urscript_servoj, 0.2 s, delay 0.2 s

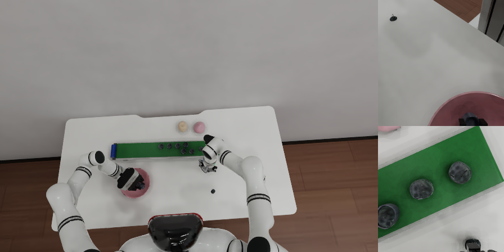R joints 67 101 -157 -44 87 59 67, 365 -149 25, -1 1 -100, -42 -91 -1, 1. L joints -48 -86 145 43 -114 -67 133, 306 190 61, -19 -39 -90, -73 67 -14, 23. Camera 65 -43 1296, 40 -2 -92, -8 -100 -1
servoj([1.1705, 1.7648, -2.7414, -0.7639, 1.5198, 1.0223, 1.1624]) # right
rq_move(252) # right
servoj([-0.8381, -1.4984, 2.5360, 0.7539, -1.9874, -1.1638, 2.3131]) # left
rq_move(157) # left

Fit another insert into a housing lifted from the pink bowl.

servoj([1.2232, 1.6919, -2.7353, -0.9103, 1.5222, 1.0831, 1.3700]) # right
rq_move(255) # right
servoj([-0.9479, -1.2465, 2.6891, 1.3909, -1.8410, -0.9711, 1.3606]) # left
rq_move(182) # left
